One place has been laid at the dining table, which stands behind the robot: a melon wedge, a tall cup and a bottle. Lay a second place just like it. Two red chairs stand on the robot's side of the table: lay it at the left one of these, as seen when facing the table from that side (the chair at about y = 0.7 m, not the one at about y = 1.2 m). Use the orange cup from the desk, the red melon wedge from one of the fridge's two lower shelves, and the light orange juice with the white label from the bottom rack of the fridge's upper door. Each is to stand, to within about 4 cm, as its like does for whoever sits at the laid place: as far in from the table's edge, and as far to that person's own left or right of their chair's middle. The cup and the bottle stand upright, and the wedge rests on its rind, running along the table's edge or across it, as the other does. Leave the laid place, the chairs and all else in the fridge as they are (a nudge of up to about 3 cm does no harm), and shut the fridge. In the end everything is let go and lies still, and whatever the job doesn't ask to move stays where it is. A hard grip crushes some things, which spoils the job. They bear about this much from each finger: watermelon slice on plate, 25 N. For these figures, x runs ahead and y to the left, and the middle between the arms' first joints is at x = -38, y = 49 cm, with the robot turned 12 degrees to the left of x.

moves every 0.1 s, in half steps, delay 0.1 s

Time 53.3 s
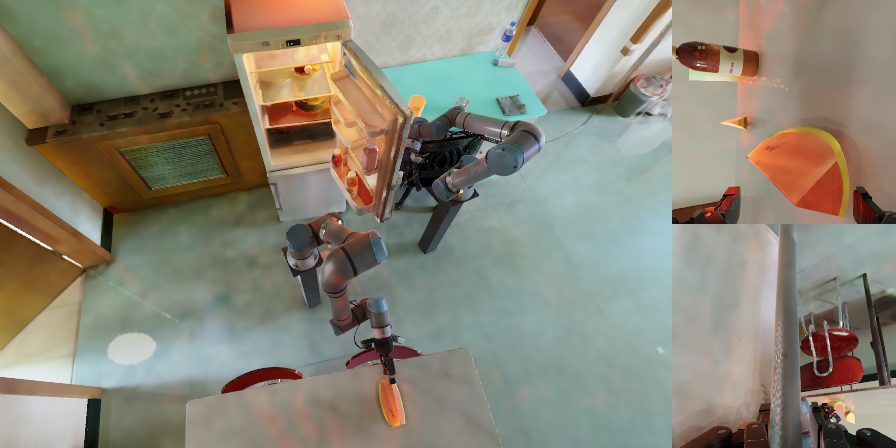C562 R578849491467550420593500462033 L558877281518544412491590543088

L481424596
L485448569
L493472539
L495486521
L498494510
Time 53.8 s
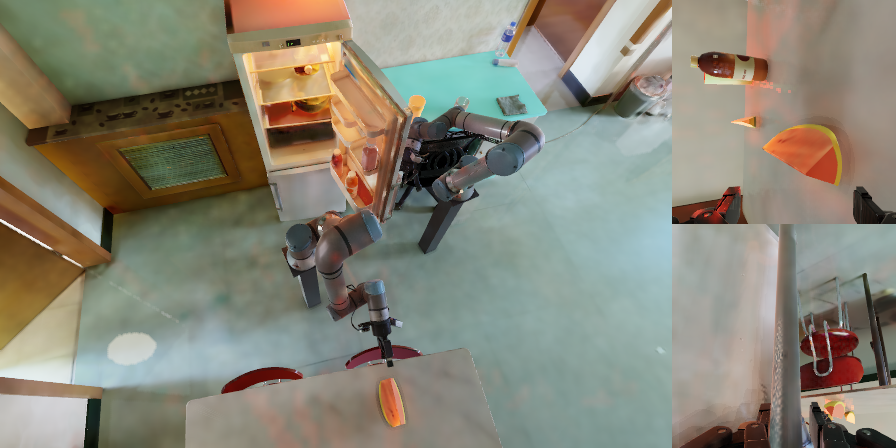C562 R578849491467550420593500462033 L555867294518544412491590543088

L499498506
hold
hold
hold
hold
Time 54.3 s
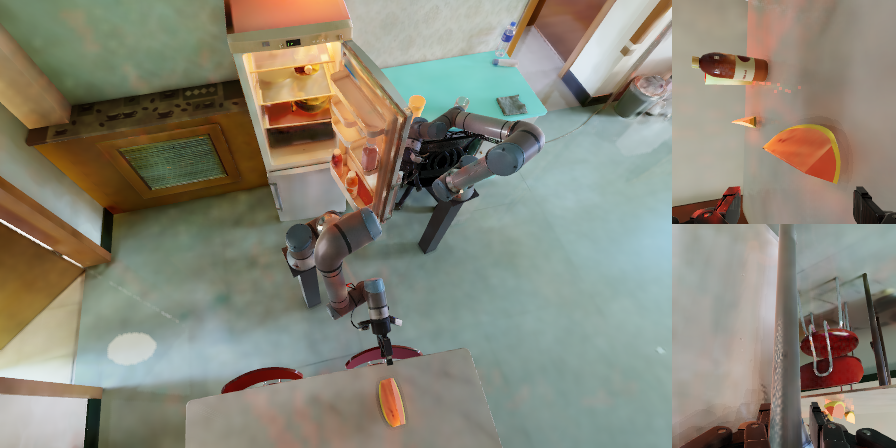C562 R578849491467550420593500462033 L555866295518544412491590543088

hold
L495498495
L481492483501502496500
L459484465502504492500
L429472446503508488500
L396460429504512484500
L362446415505514479500
L329434407504518474500
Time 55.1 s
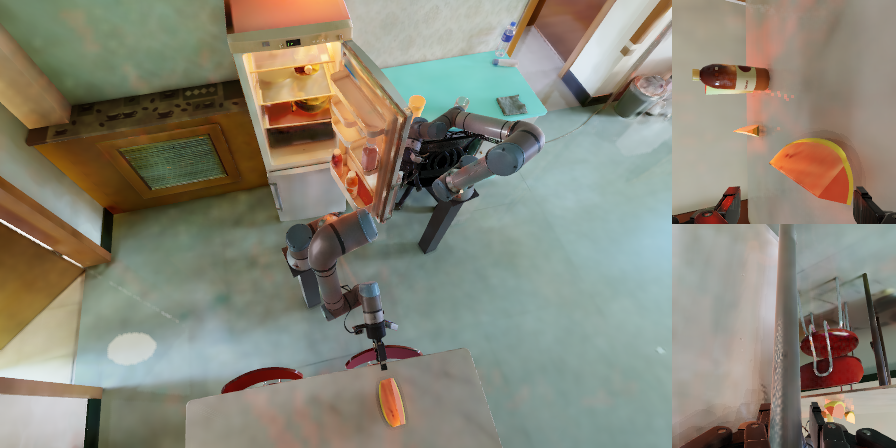C562 R578849491467550420593500462033 L547863289518544412496590544088

L298422406503520470500
L272412412502522467500
L318430437500518475500
L303424448498518473500
L287416463496520472500
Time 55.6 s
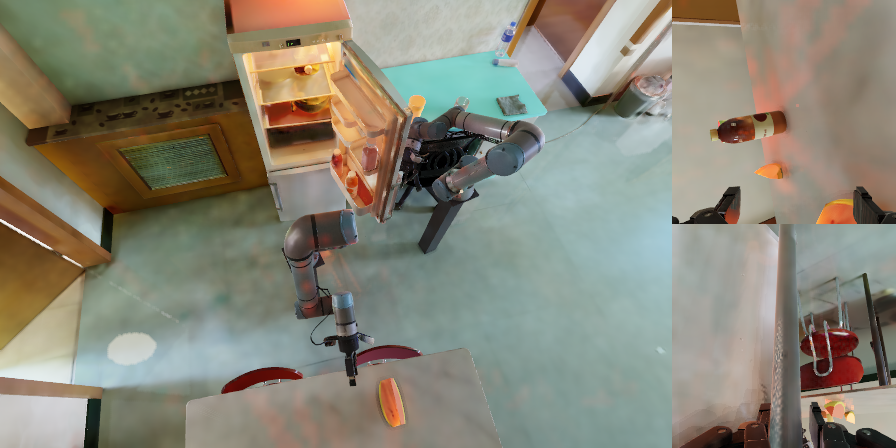C562 R578849491467550420593500462033 L517851275515543411515588545088

L259404475493522468500
L306422486494518474500
L294414502492520473500
L288410519490520473500
L273400536486522472500
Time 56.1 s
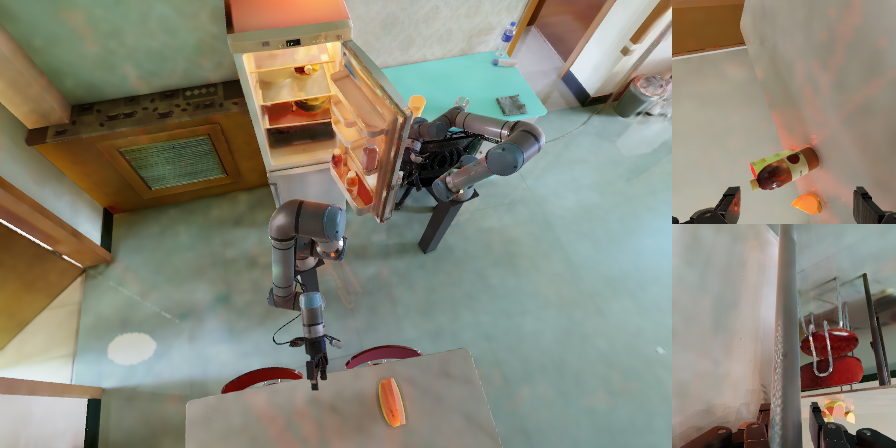C562 R578849491467550420593500462033 L488840272512539409531586541088

L265394554484524471500
L321416549487518478500
L331418562484518480500
L341420571484518480500
L342418581482518481500
